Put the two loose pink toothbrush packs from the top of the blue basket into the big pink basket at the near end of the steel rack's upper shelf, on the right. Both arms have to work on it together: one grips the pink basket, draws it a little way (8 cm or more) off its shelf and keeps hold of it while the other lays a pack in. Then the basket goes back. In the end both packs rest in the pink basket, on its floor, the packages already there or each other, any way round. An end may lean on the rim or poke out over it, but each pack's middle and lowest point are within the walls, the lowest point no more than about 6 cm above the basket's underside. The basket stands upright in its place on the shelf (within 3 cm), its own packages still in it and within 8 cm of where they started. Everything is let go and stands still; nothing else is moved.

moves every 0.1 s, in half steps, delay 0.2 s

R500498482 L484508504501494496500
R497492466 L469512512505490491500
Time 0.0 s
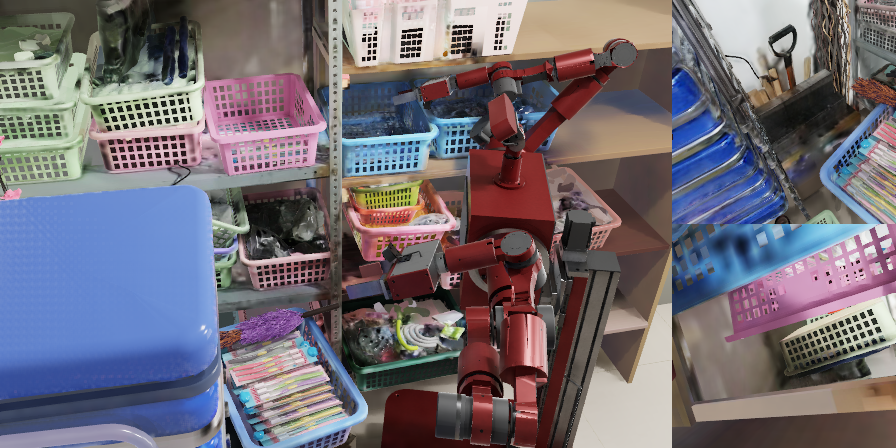C535 R540722724407534513477471407092e684680703 L506713505408537515526526593091e560712423

R494488440 L448522521506482483485
R492486416 L429534528509474477485
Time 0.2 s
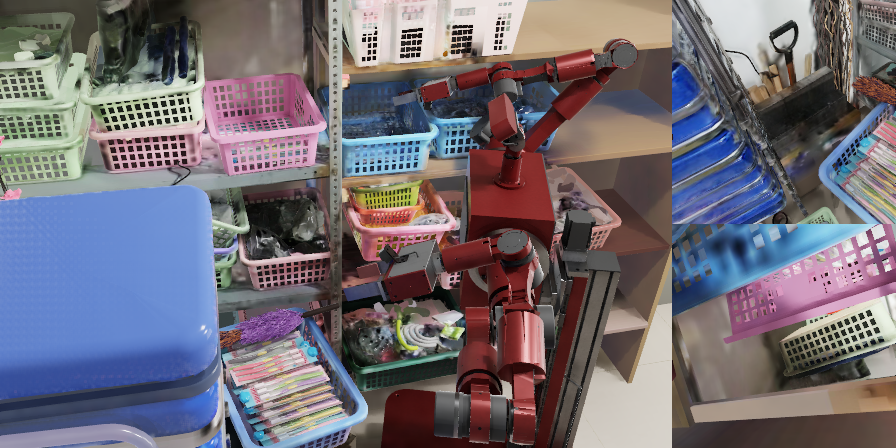C535 R540722722407534513477471407092e684680701 L504715506409540513524525594091e559710424

R488486403 L414550538507470475489
R486486397 L407564545507466475492e406432592
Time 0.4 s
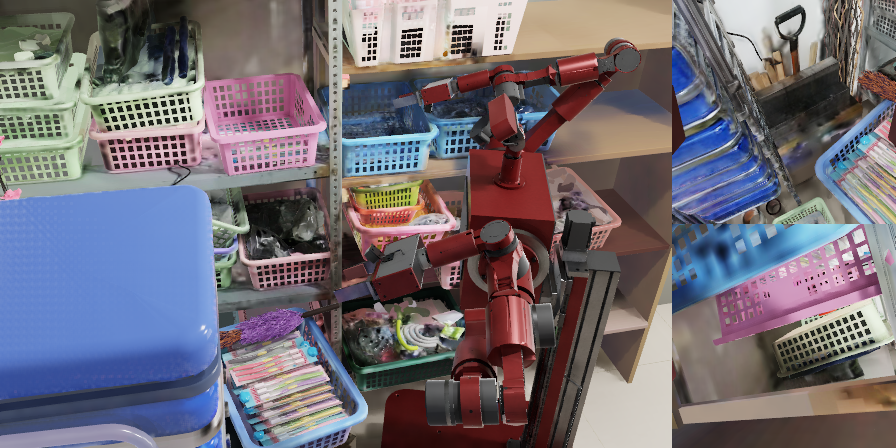C535 R539721714407534513477471407092e684680696 L498718508411546506517520597080e555704429

R478488398514494496500 L414578548505468479500e396450597
R468492403527490492500 L421588553501472482500
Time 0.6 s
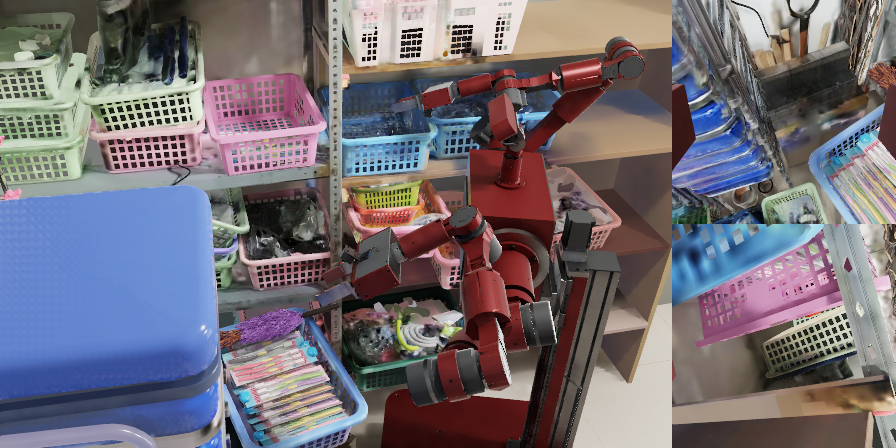C535 R538719704407534513476471407092e683681688 L488723512416554498507514599072e547696437

R463498424539486491491 L431592554502476486500
R459500441549482487491 L437598555500478488500
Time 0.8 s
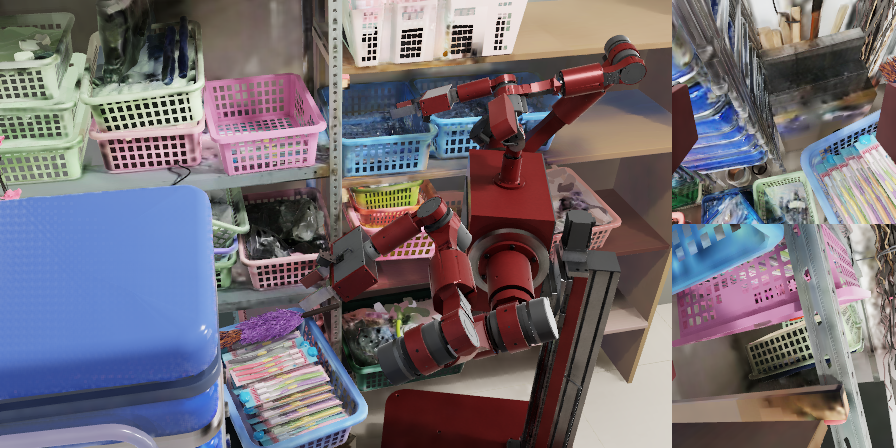C535 R535718693407535513478478405092e681680681 L479732517421561489495512599071e537691447

R461502453552480485491 L447600558499480492500
R462504461555480486493 L458604560499482496500
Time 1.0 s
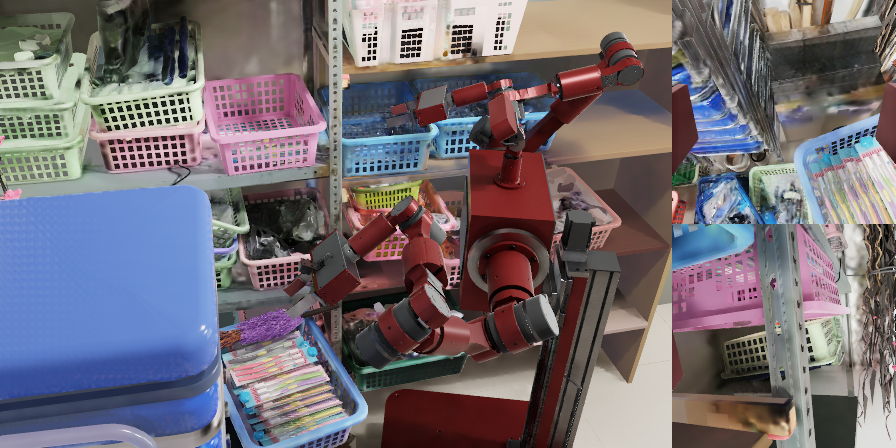C535 R531718686408536514483495402085e676677676 L472742522426564482486512598071e527689458

R463504467555480486493 L468610561499484496500
R464504471552480485494 L474610562499486496500
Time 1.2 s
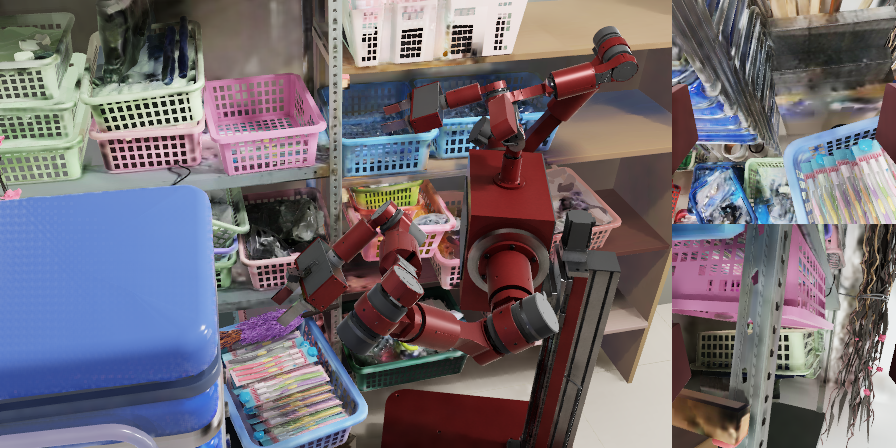C535 R527718681409538515491516402079e670673673 L467753528429566476478512597071e518690469

R466504470552482485492 L484612563500488498500
R466502470553482487493 L493612566500492500500
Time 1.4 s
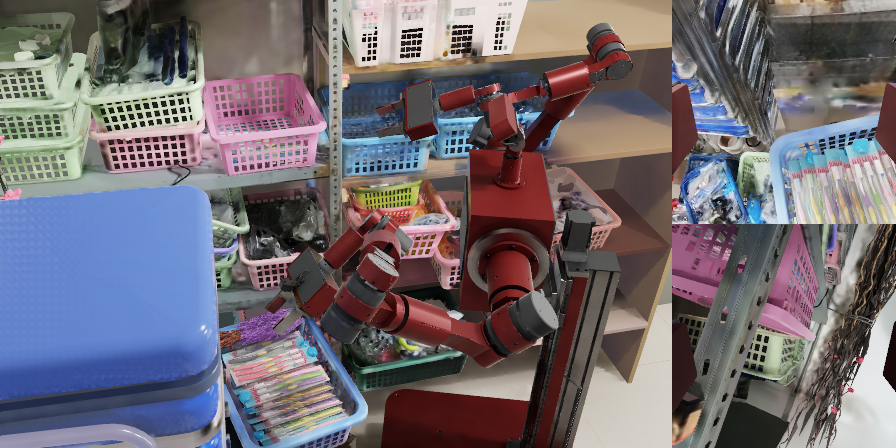C535 R523719678410540517499537407074e665671670 L463764534432567472472512595071e510693481

R466502470553480487493 L501612568502494500500
R466504470554480484494 L509612567502494502500
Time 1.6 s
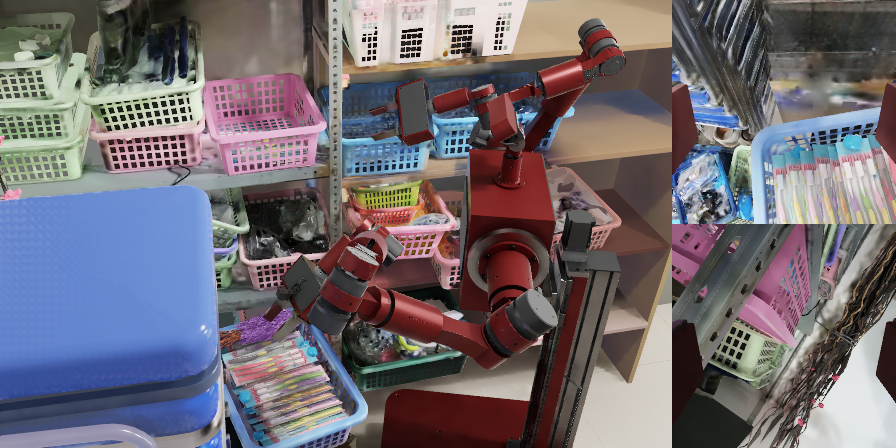C535 R519719675411541519508556417069e660668669 L462776540433567468467511594071e503698492

R464504471554480484492 L519610566502494502500
R464504471553480487494 L526608569504496501500
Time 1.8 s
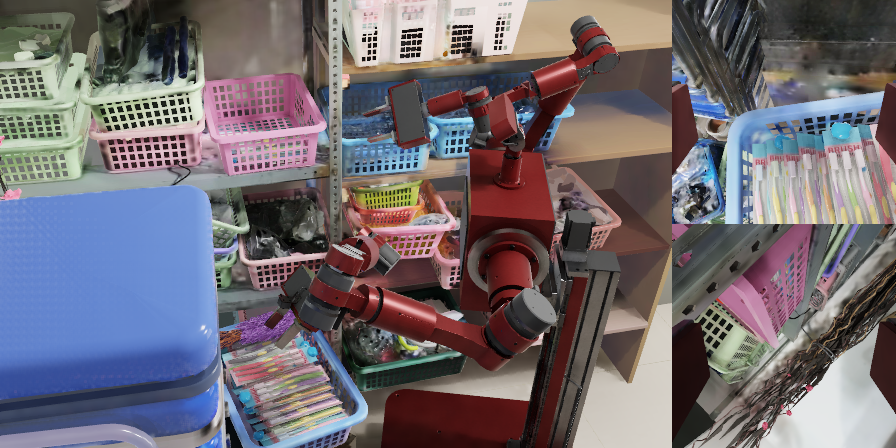C535 R516720672412542521517571432064e655665667 L462788547434567467464510593071e498704503

R461504469553482487492 L532604570506498503500
R461502467553482487493 L540602569506500503500
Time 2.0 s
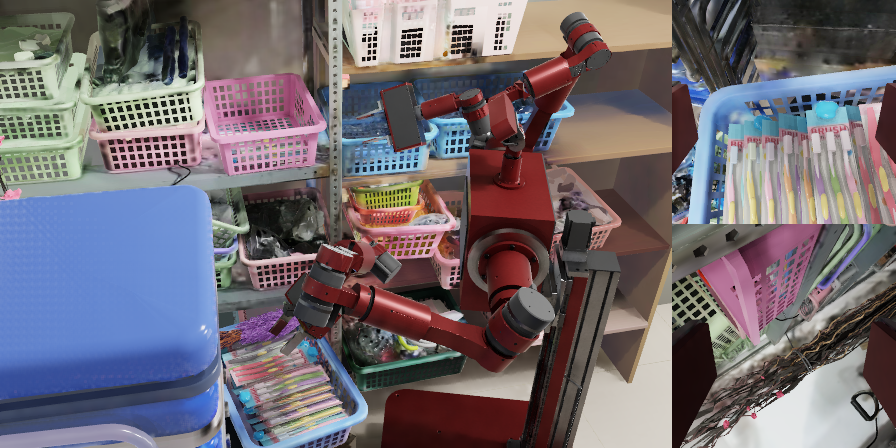C535 R512720669413542524526583450058e649663666 L464799554434568467461508592071e494712514

R463502469549482487493 L534586558506500503500e489592566
R466502472543484488494 L531574550504500501500e493592549
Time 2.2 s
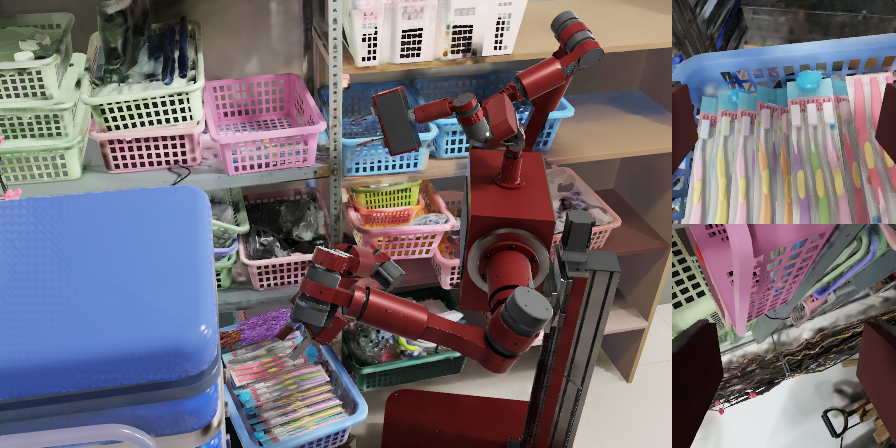C535 R508721666413542527534589470053e643661664 L468810561434567467460505591071e492721523

R475502479529488492495 L523552535504500501500
R484502484519492493500 L516534526
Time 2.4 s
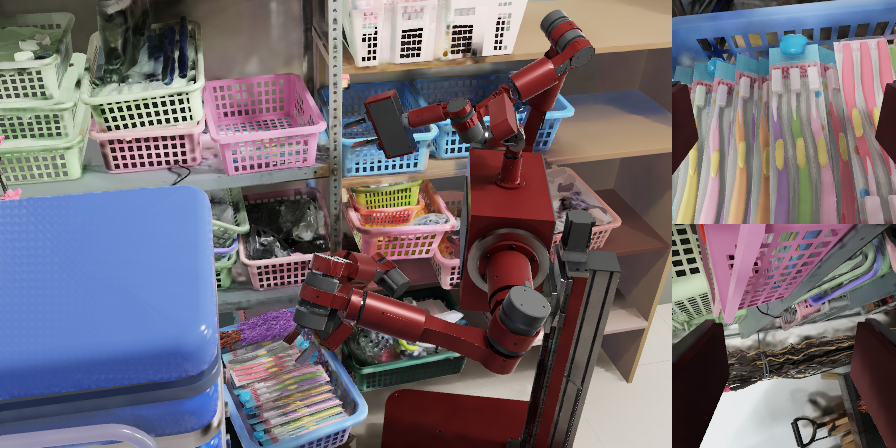C535 R504721663413541529540591490048e637660663 L471819567433567468459503591071e491730530

R493500493510496497500 L506516515
R498498498 L501502506e497520496
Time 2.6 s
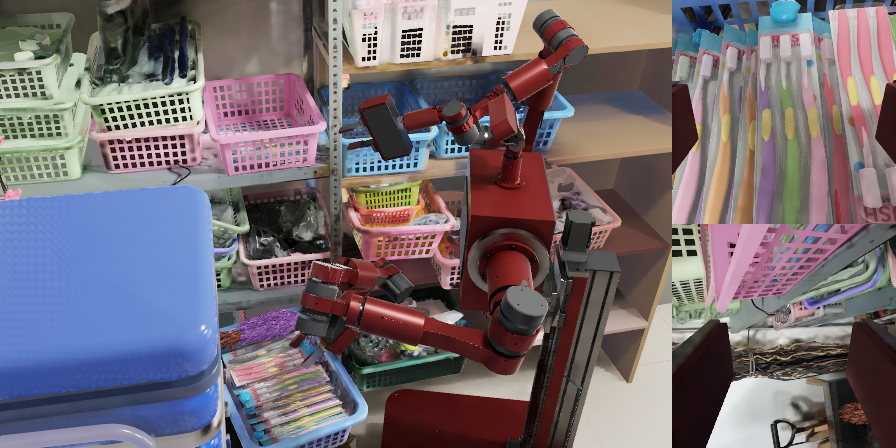C535 R501721661413540529543590501045e633659662 L474824570433568469459501591071e491736533

R498496498 Le497518492
R500496498
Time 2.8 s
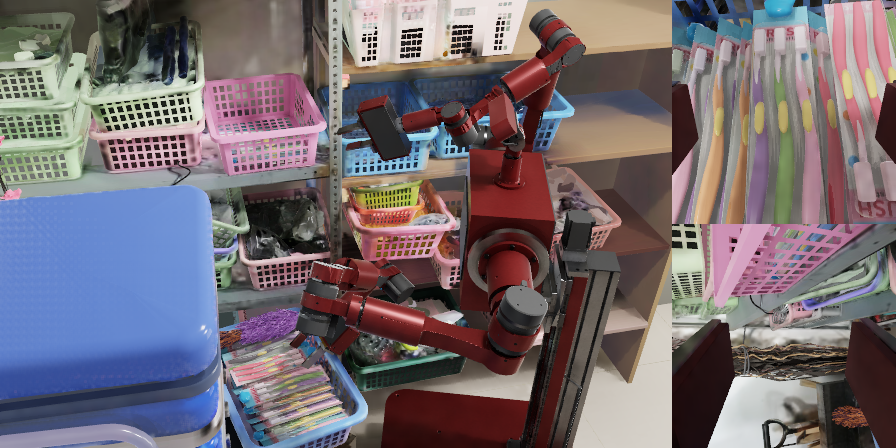C535 R501722661413540530543590504045e632659662 L474825571433567469459501591071e491738534

R500498498
hold
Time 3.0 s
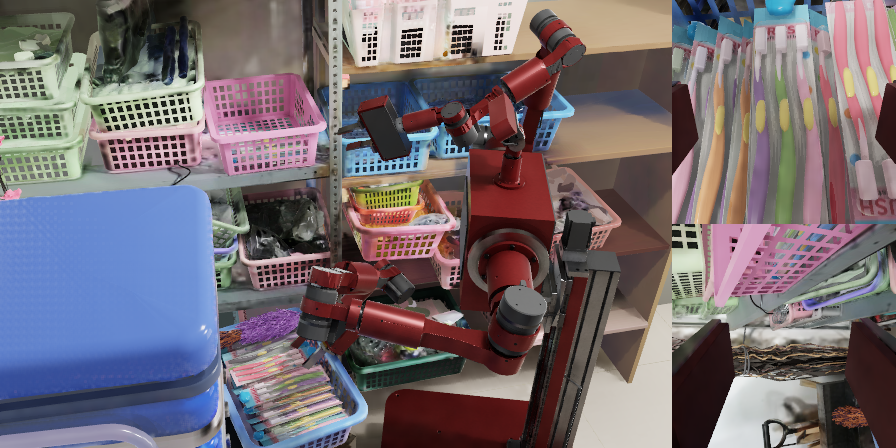C535 R501722661413540530543590504044e632659662 L474826571433567469459501591071e491739533

hold
R499502504500504500500e492498501
R494512517502510500500e474494502
R488522532504516499500e454490500
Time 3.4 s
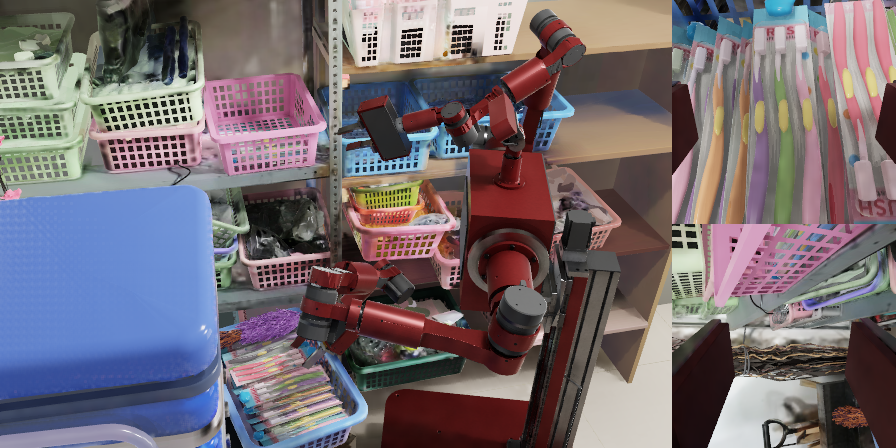C535 R501722661414540530543590504044e632659662 L474825571433567469459501591071e491739533

R486528542504522501500e436488501
R482528547507524505500e417490501
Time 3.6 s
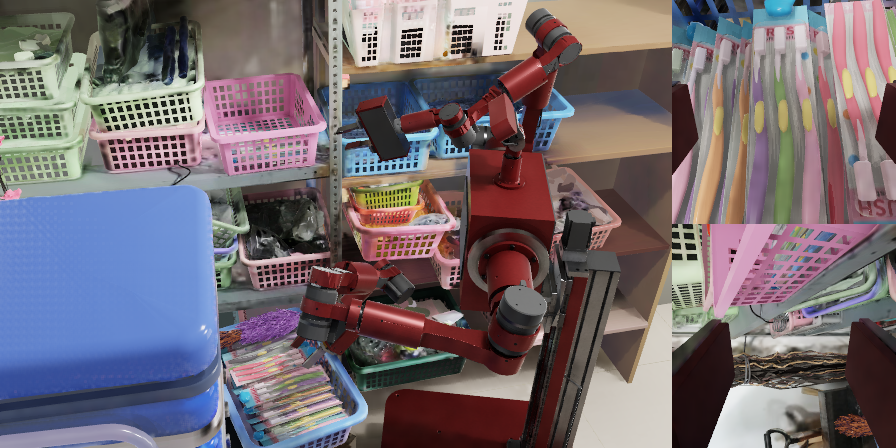C535 R500723664415540535543590502044e628658662 L474825571433567469459501591071e491739533

R478524545510526511500e403494501
R473522536510524515500e391500499
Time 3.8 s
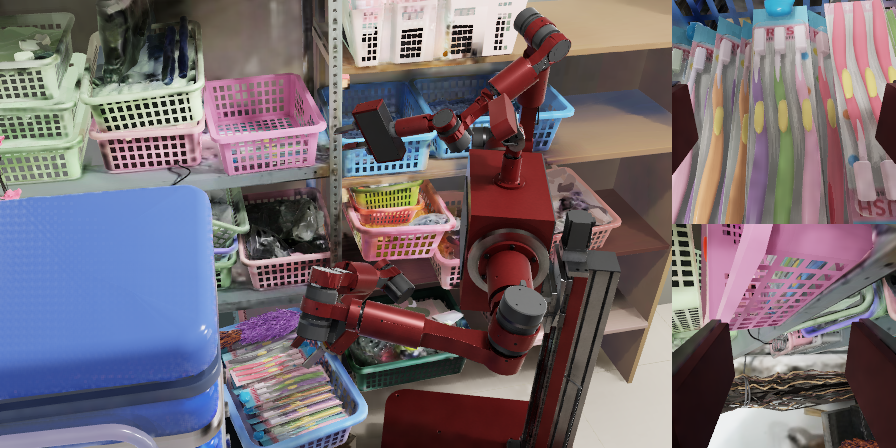C535 R498726669418538543542591500044e621657662 L474825571433567469459501591071e491739533

R471516524511518519500e389506501
R471512510510512525500e389514501
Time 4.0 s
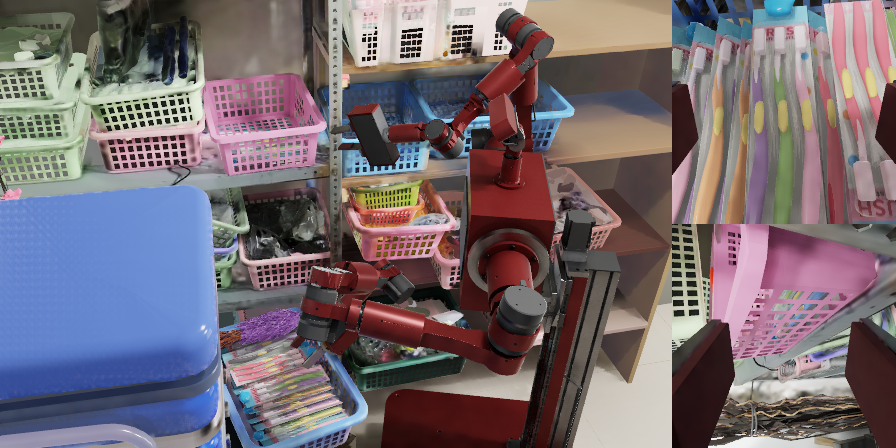C535 R496728673421532552537593499044e610657662 L474825571433567469459501591071e491739533

R469510494506506527500e393520501
R471504482504500528500e403524501
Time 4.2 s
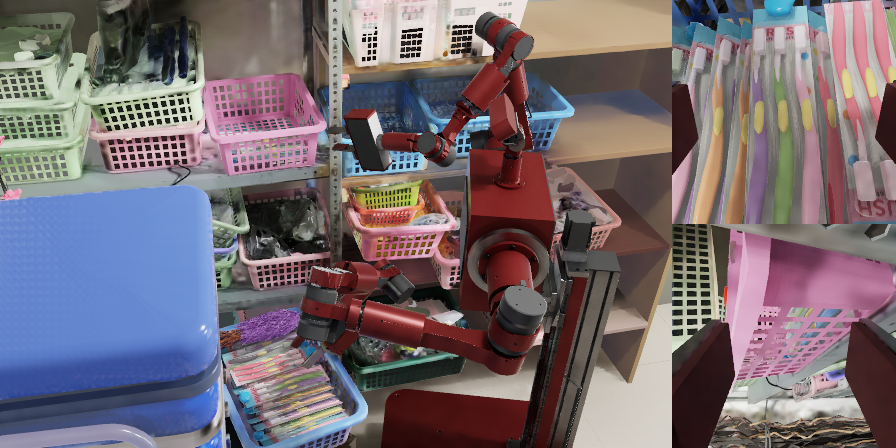C535 R493729675422523558528596500044e598658662 L474825571433567469459501591071e491739533

R476502475500496526500e417526501
R480504474497494523500e432526501
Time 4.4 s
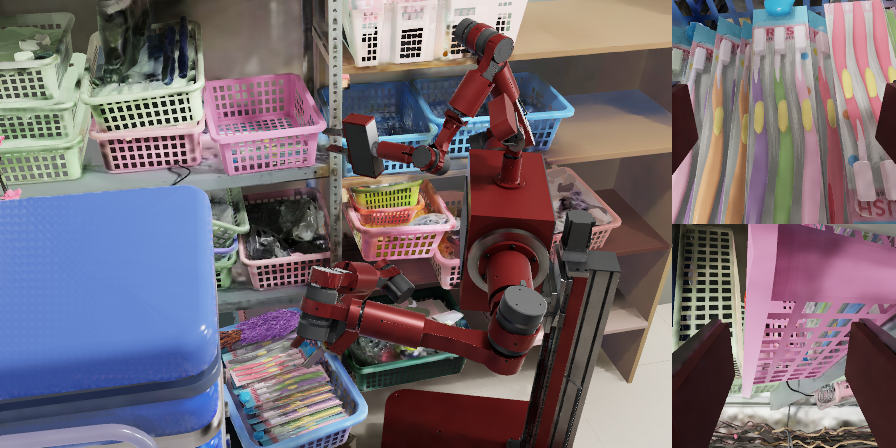C535 R489729674421513560517599502044e587660663 L474825571433567469459501591071e491739533

R487506478499494518500e449522499
R494504485499496510500e469514498
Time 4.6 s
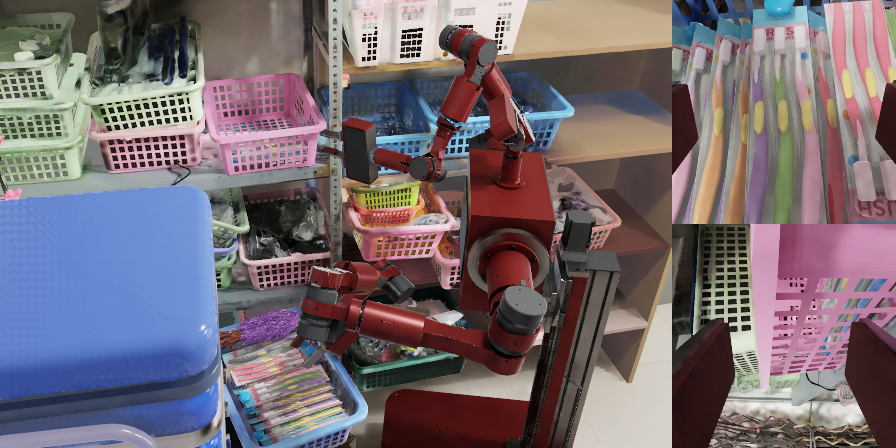C535 R487729672419505558507600501044e579662663 L474825571433567469459501591071e491739533

R497502494e490504499
hold
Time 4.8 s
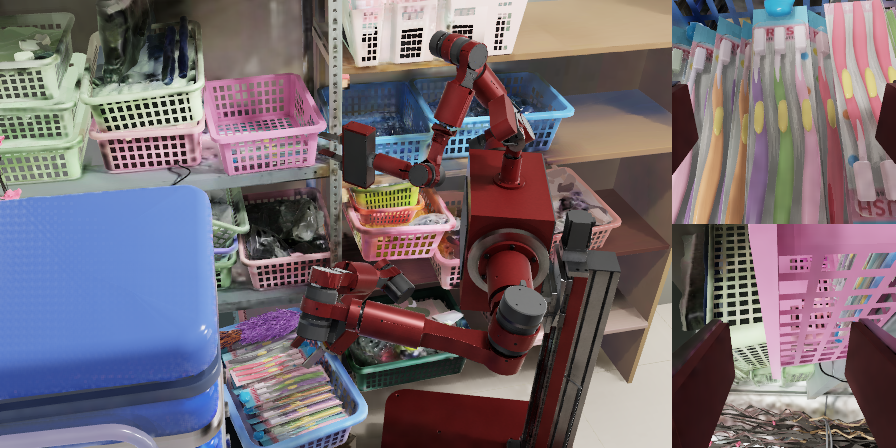C535 R486729670418500557501600501044e575664663 L474825571433567469459501591071e491739533

hold
hold
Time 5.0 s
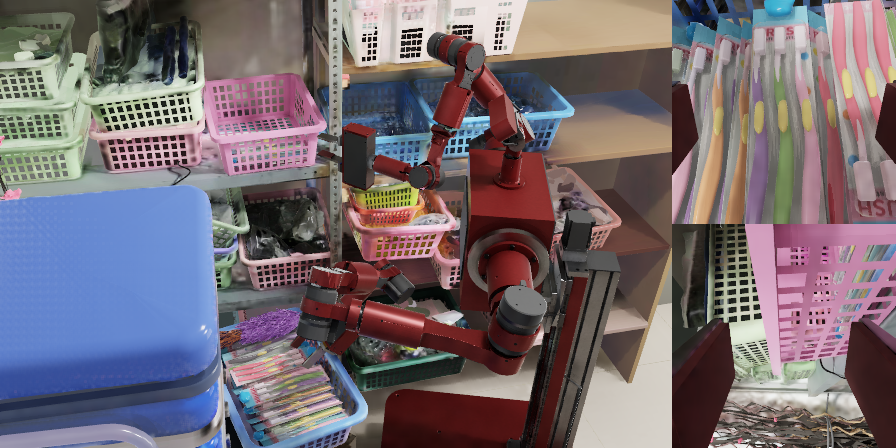C535 R486729669417500556500600501044e573665663 L474825571433567469459501591071e491740533

hold
R491496507 L493512495500498500500
R484492516 L487524492
R473486526 L482540486500496500500e493554477
R465480535500498500500 L477550481500494500500e491572467
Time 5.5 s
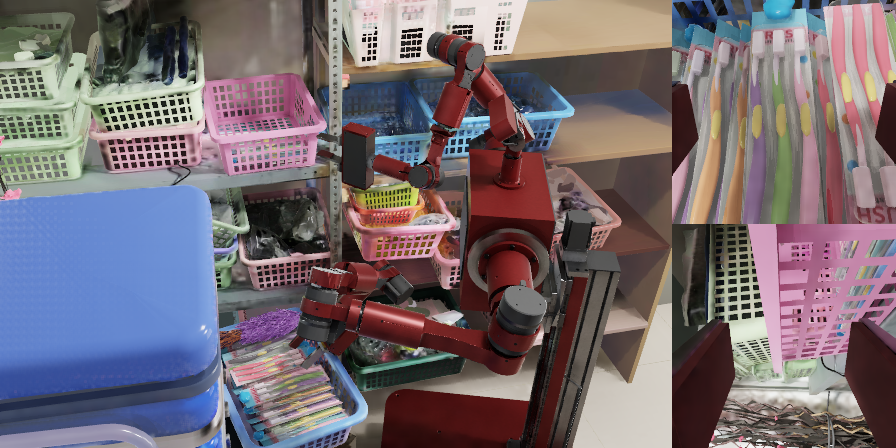C535 R485729669417500556500600501044e573664663 L473826571432567469459501591071e490741533

R466484535 L481548482
R472488530 L486542488500498498500
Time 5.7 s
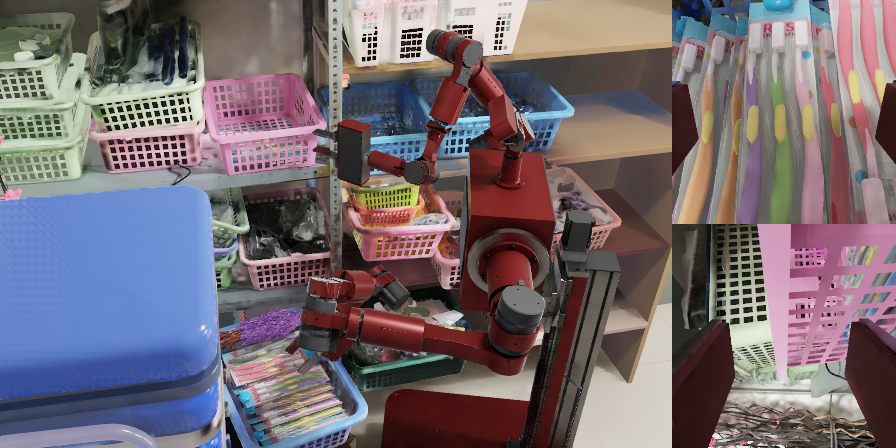C535 R481727672417499555500600501044e572664666 L471831570433567468457500590071e490746531

R476494528 L489536491
R479498525 L491534493e501554480
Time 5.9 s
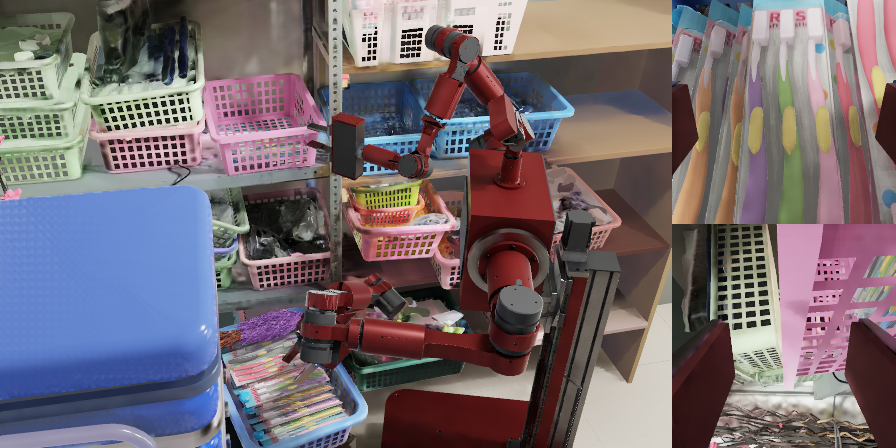C535 R478725676416500555500600501044e571663670 L469836568434567467456501590071e489751528

R483498521 L491528495e503558475
R486500516 L497530494
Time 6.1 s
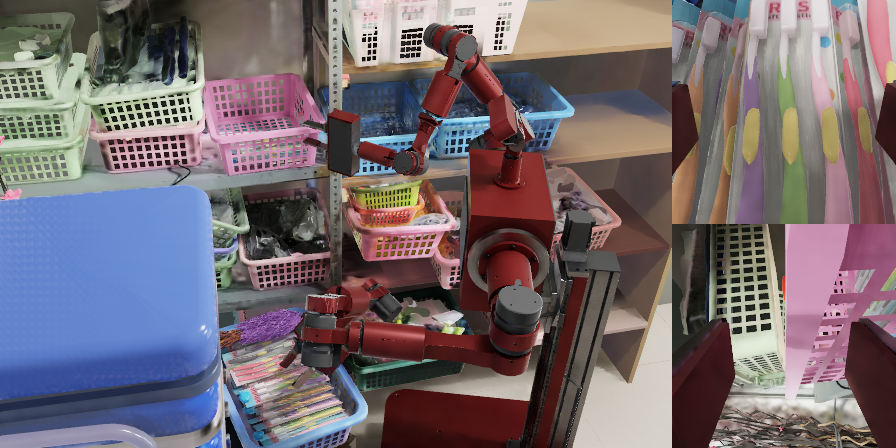C535 R476725679416500555500600501044e570662672 L467840567434567467456501590071e489755527

R493500509500500500460 L500514498500500500460
R498500502500500500460 L500504498500498500460
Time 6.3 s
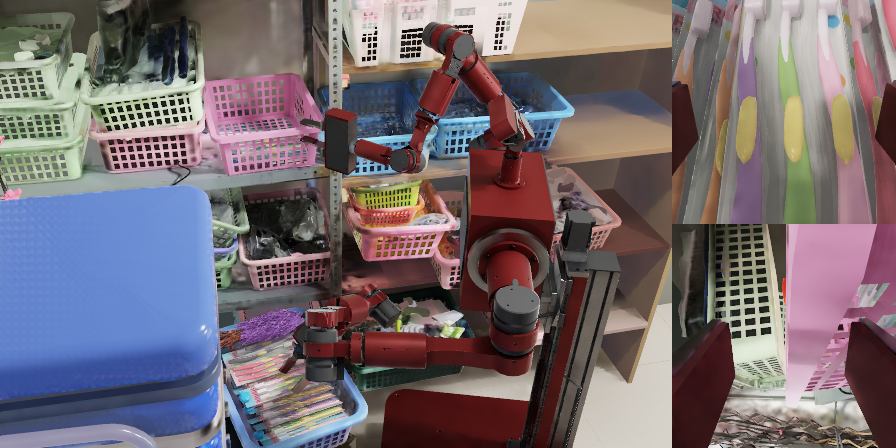C535 R474725681416500555500600501044e569662674 L467843566434567467456501590071e490760525

R500500500500500500481 L500502500500500500460
R500500500500500500490 L500500500500500500460
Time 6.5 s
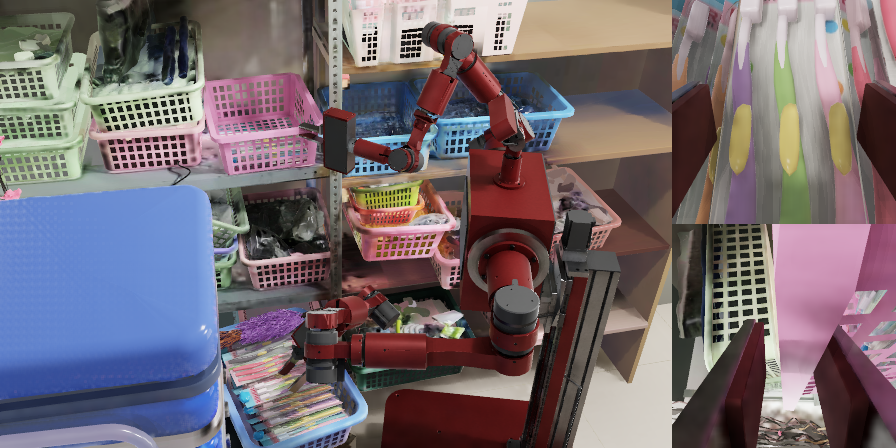C535 R473725681416500555501600500015e568662674 L466843566433567467456500590056e490761525

R500498500500500500490 L500500500500500500460
R500500500500500500490
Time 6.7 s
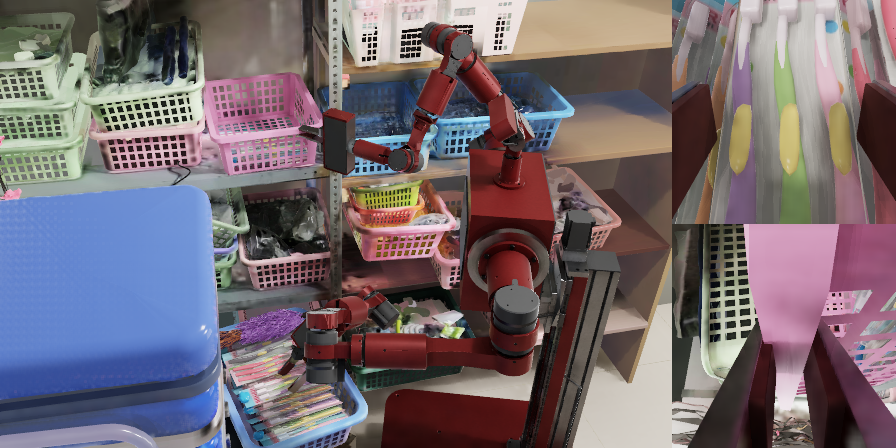C535 R473726681416501555501600500011e568662674 L466843566433567467455500590056e490761525

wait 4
R502500488 L500484500
R505500477 L500468498
R509500462 L501442496
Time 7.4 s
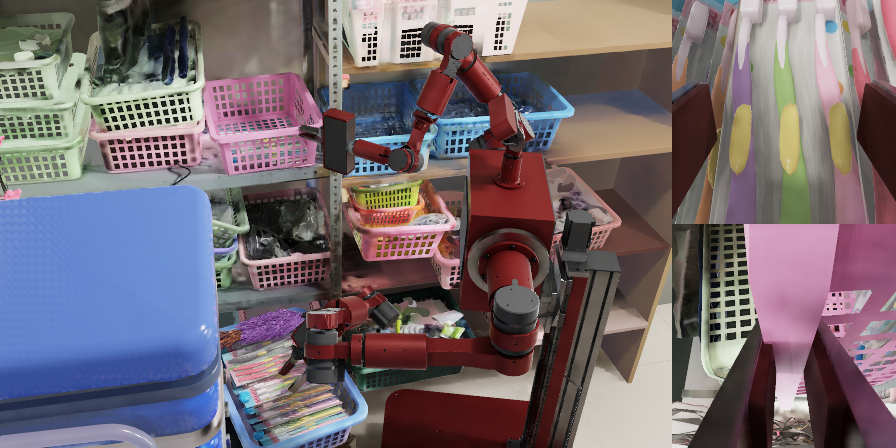C535 R473725681416501555501600500011e568663674 L466843566434567467456500590056e490761525

R513498450 L501422494e495474477
R515498445 L499400494500506502490e493462467
